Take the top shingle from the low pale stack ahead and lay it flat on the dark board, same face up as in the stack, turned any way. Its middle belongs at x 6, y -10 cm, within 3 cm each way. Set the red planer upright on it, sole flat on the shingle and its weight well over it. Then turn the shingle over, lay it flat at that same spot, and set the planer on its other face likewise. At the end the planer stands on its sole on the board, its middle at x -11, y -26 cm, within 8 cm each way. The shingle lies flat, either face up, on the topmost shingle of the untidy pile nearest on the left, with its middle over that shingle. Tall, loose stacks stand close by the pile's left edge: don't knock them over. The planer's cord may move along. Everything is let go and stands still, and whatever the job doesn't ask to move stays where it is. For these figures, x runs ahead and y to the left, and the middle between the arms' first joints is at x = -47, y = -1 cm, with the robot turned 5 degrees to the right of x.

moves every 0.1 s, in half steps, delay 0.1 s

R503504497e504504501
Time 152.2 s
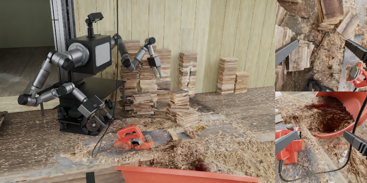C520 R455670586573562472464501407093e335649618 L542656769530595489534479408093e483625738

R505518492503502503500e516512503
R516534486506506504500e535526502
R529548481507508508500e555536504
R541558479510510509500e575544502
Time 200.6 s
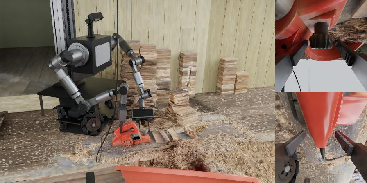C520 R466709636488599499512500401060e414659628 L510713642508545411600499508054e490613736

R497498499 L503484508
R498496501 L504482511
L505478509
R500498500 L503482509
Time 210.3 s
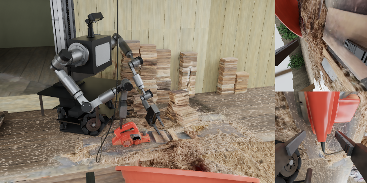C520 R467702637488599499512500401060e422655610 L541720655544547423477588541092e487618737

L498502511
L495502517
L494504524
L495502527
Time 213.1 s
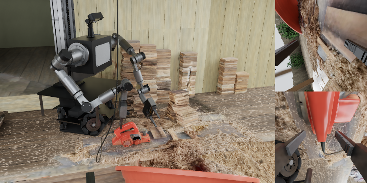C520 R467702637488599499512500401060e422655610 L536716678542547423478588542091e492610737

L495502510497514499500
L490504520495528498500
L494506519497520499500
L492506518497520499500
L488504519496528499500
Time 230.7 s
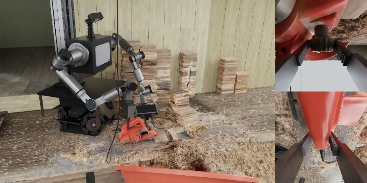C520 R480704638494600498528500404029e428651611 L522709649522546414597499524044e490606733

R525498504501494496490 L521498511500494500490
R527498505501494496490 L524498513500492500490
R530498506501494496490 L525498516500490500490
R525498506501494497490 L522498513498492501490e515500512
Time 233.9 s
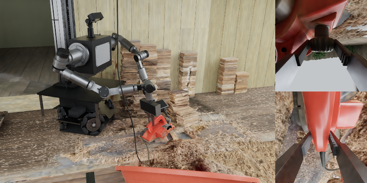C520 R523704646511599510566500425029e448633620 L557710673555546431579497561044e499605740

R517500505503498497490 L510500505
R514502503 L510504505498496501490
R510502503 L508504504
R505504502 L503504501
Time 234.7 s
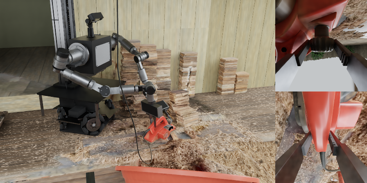C520 R525706646512599511567500426029e448632621 L558712674557546432578498563044e499608741

R500504500e496506512 L500504500
R500506500 L500504500
R501504502500502500507 L501504502499498503508
R501502502 L501504502
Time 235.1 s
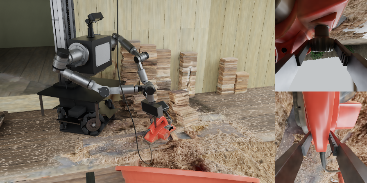C520 R525706646512599511567500426029e448633622 L558712674557545431577498563044e499608742

R500500500502502499531 L498502501500500500514
R497498499502500499530 L498500501500500500508
R498496501500500500521 L501496502
R498494501500500500508 L501492504
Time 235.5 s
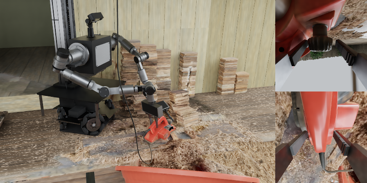C520 R526706645514598511566499425059e448633622 L559712674558545432577498564054e499608742

R498490501 L503490503
R501486502 L500488500
R501492502e500500511 L500492500
Re498502513
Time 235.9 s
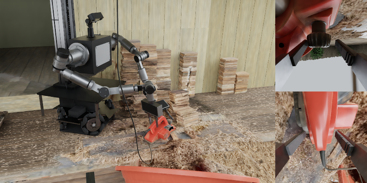C520 R526704644514598511565499424059e448633622 L559710674558545432577498564054e500606741

hold
hold
hold
R499508503 L500506500
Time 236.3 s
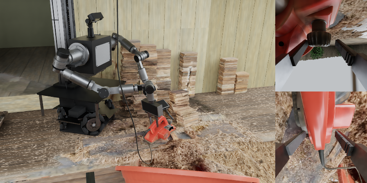C520 R526704645514598511565499424059e447633623 L559710674558545432577498564054e500606741

R499516503501496502500 L500510500499498503500
R500510500 L501508502
R500510500 L499510503
R501512502 L500510500
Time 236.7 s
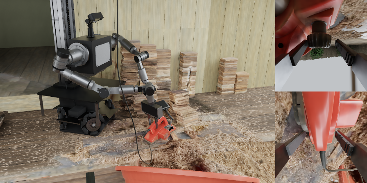C520 R525707645512599511567500426059e448633623 L559711674558545432577499564054e500607742

R501510502 L498508501
R501504502500500500481 L498506501500500500486
R500500500500500500481 L497508499500500500486
R500500500500500500460 L497506499500500500460
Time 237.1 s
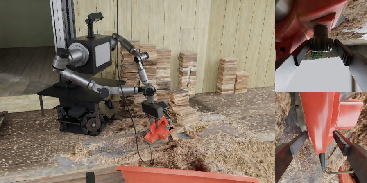C520 R525708645512599511567500426039e448633624 L559712673557545431577500564044e499609742

R500500500500500500460 L501504502500500500460
R500500500500500500466 L500502500500500500460
R500500500500500500472 L498502501500500500460
R500500500500500500472
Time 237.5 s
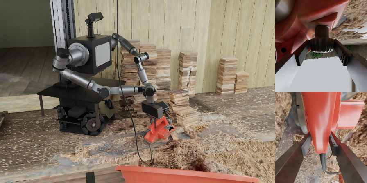C520 R525708645512599512567501425029e448633624 L559712673557544431577500564044e499609742

R500500500500500500472
R503494501 L502496499
R505490502 L501492497
R506486504 L501486497
R503482503e500498513 L502482499
R503478501e500500511 L504478499
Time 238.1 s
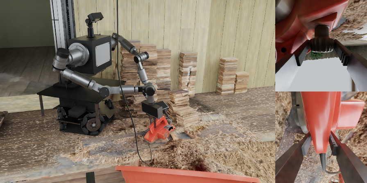C520 R525707646510599511567501426029e448632624 L558712674557546432576501564044e499607741

R503476503 L504476499
R503486501 L501484497
R503494501 L503492497
L502496499
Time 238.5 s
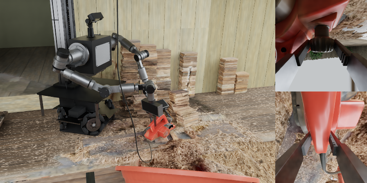C520 R525704646511599511567501426029e448632625 L558709674557546432576501564044e500604740

L502498499
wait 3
R497498499502502499490 L497496497
R492496496499506498490 L494496494502504499490
R482498496498508501490 L488498490502506499490
R475502494499508503490 L483500487500506500490
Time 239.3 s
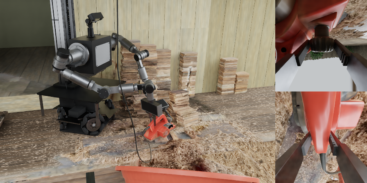C520 R523703645512599510566500424029e447634625 L557708673556546431578500563044e499604740

R477502496499506503490 L483502489500506500490
R477502496499508503490 L483502489500506500490
R473500495497508503490 L480500486500508500490
R470502494497508503490 L477500485500508500490
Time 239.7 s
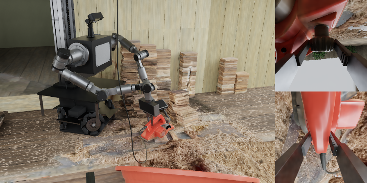C520 R518703645510599509561501421029e443638625 L553709670552546428581500559044e499604739

R475502494497508503490 L480500486500508500490
R475502494497508503490 L483500487500508500490
R473500495499508503490 L480500486500508500490
R470502494499506503490 L477500483500508500490
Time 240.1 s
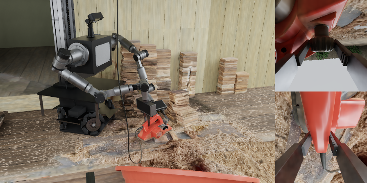C520 R512703644508599506556501417029e440642626 L548709667548546425584500553044e498604739

R473502495497506503490e484514510 L479498484500506500490
R473502495498506505490e487512511 L480498486500506500490
R473500495498508505490 L479500484500508500490
R470500494497508503490 L477500485498508501490
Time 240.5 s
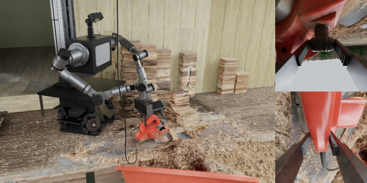C520 R506703642506600504552500414029e437645626 L544709664544546423587499549044e497604738

R473502495499508503490 L480500486498508501490
R473502495499508503490 L480500486500508500490
R473502495497508503490 L477498483500508500490
R472502493498508505490 L477498483500508500490
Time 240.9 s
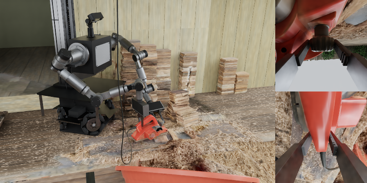C520 R500703642504600503547500412029e434647627 L540709661539547421590499544044e496604737

R475502494499506504490 L482498485500506500490
R475500494499506503490 L479500484500506500490
R473500495497508503490 L477500483498508501490
R471502496498510505490 L477500483499508503490
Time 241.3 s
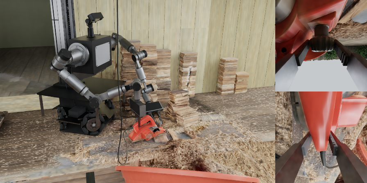C520 R496703641502600501543500410029e431649627 L536709658535546419592499539044e495604736

R473502495499508504490 L480500486501506502490
R475502494499508503490 L480498486500508500490
R473502495497508503490 L477498483500508500490
R470500494498508505490 L476498481498508501490
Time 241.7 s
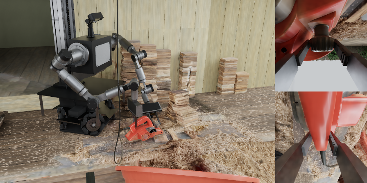C520 R491703640500600500538500407029e428651627 L532709656531547417594499534044e494604735

R475500494499506504490 L479500484498506501490
R475502496499508503490 L480500486500506500490
R473502495497508503490 L477498483500508500490
R470502494498508505490 L474498482499508503490
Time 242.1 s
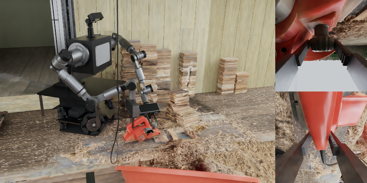C520 R484703639497600499532500405029e426653627 L526709652526547415596498528044e493604735

R475500496499506504490 L478500487499506503490
R475500496499508504490 L477500485498506501490
R473502495498508505490 L477498483498508501490
R470502494498508505490 L474498482501508502490
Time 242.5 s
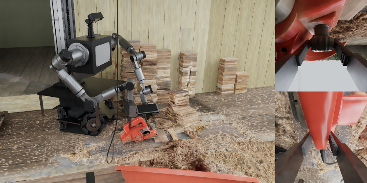C520 R480703638494600499527500404029e423654628 L522709649521547414597498523044e492605734

R475500494499508503490 L479498484501506502490
R475500496499508503490 L477498483498508501490e503502503
R473502495499508504490 L477498483498508501490e506504504
R473502495499508504490 L475500484499506503490
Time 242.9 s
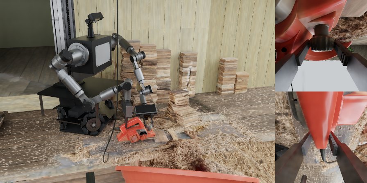C520 R474703637492600498522500402029e421656628 L517709646516547413599498517044e491605734

R475502496499508504490 L479498484499506503490
R475500494499508504490 L477498485499506503490
R473500495499508504490 L475498484501506502490
R478502497499506503490 L479498484501506502490
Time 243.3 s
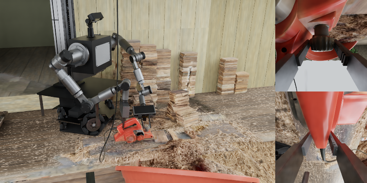C520 R469703637489599499517500401029e418657628 L513709643512547413599498513044e490606734

R484510497499506503490 L485506488
R486516497 L488514491499502503490
R491520499 L492520496e505528515
R496524499 L497522499e508530516
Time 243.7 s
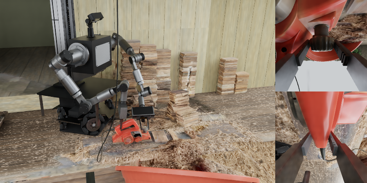C520 R467706636488599498514500401029e416658628 L511712642510547412600498510044e490609734

R497522499 L500520500
R497518499 L497518499
R497514499 L496514501
R495512498 L496510501
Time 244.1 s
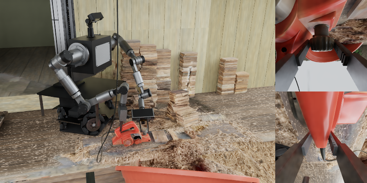C520 R467709636488599499514500401029e414659628 L510715641509547412600497509044e490613736

R495508498499500503508 L498506501499498503508
R497504499 L499506503
R497502499500500500531 L499504503499498504514
R495500498500500500530 L499502503501500502508
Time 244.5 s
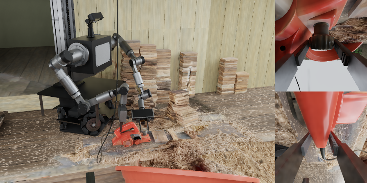C520 R467709636488599498513500401039e414659628 L511714641510545411599498510051e490613736

R495486498500500500521 L500490506
R496472499500498500508 L500480513
R496452499501498502533 L504464518
R498436501501498502532 L507456521
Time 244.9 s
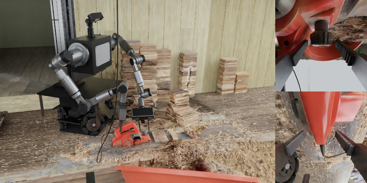C520 R466704635488599498513500401070e416658627 L510711643509546412600499510054e492608736

R500426500500498500523 L535452519501498502538
R500420500500500500510e544478486 L558454519501498502538
R500452500e528486488 L540474511500500500528e523478511
R499488498 L510496505500500500515e512496509
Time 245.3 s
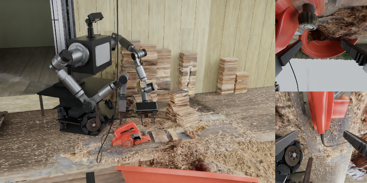C520 R467689636489599499513500401092e423655626 L519701646510545411599498510089e495600735

L501504504
hold
hold
hold
L501504502e500500500
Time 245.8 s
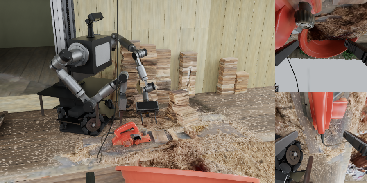C520 R467689636489599499513500401092e424654626 L519701646510545411599499510091e496600736

L505506502502502495500e497504499
L511512507503504486500e496506499
L517516511504504477500e496510499
L522522513507506472500e493512498
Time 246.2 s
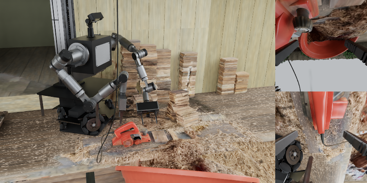C520 R467689636489599499513500401092e423654626 L521704648512546412599488507091e495601736

L526524514509508467500e491516499
L527524516510510462500e491516499
L529524515511510460500e489518498
L531526516512512457500e487520498
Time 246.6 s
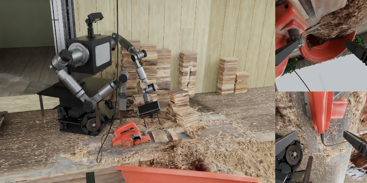C520 R467689636489599499513500401092e423654626 L528709652520548415590457497091e493605735

L531524514513514455500e487522498
L529522515513514455500e487520498
L528520513513514455500e487520498
L525518510515514454500e487520498
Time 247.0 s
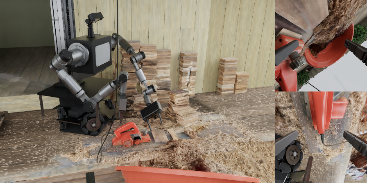C520 R467689636489599499513500401092e423654626 L533713654527549417572432483091e490609735

L522514509516516456500e487518498
L522512507515516458500e487518500
L518510504514514461500e487518500
L514508503513512465500e487516500
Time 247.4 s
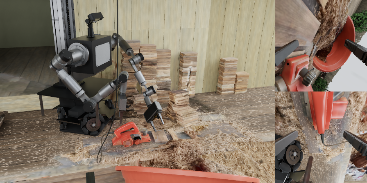C520 R467689636489599499513500401092e423654626 L538716656533548419544416468091e488613735

L513506500510512469500e489514500
L511504500509510473500e492514501
L507504502508508480500e494508500
L504502499505506485500e494506500
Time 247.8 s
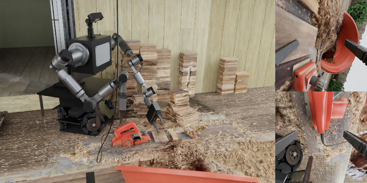C520 R467689636489599499513500401092e423654626 L540717656536547419523412459091e486615735

L502502499503504490500e496504499
Le498502501
hold
hold
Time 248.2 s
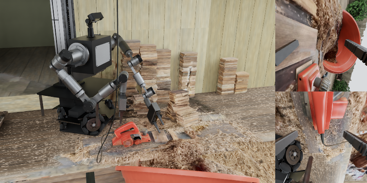C520 R467689636489599499513500401092e423654626 L541717656537547420519412457091e485616735

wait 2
L499502498501498502500
L499504498501494502500
L501504496500494500500
L501504496500494500500
L499504498500494500500
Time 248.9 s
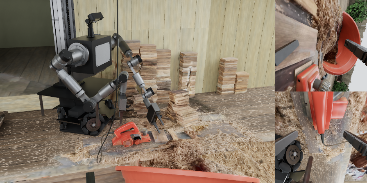C520 R467689636489599499513500401092e423654626 L541718655540547421520412458091e485616735

L499504498501494502500
L499504496501494502500
hold
L500504500e513500506
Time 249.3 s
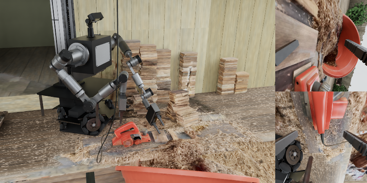C520 R467689636489599499513500401092e423654626 L541718655542547423522412458091e484617735

L500506500e514500510
L501506502
L501506502
L500506500
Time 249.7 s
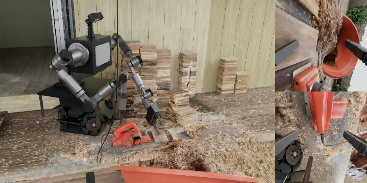C520 R467689636489599499513500401092e423654626 L541719654542547423523412459091e485617736

L500506500
L501506502
L501506502
L500506500
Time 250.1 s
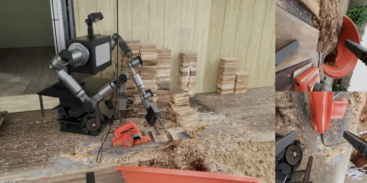C520 R467689636489599499513500401092e423654626 L541720654542547422523412459091e486618736

L500504500
L500500500
hold
hold
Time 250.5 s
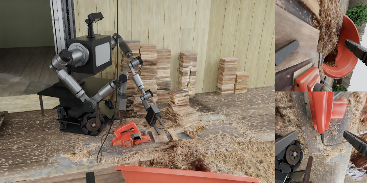C520 R467689636489599499513500401092e423654626 L541720654542547422523412459091e486619737

hold
L500504500
L500504500
L499504504
L498502507
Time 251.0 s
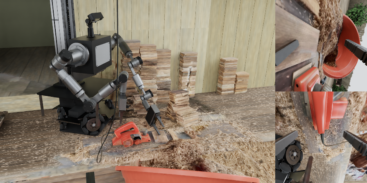C520 R467689636489599499513500401092e423654626 L541720654542547422523412459091e486619737

L496504512
L495504517
L496504523
L495504527
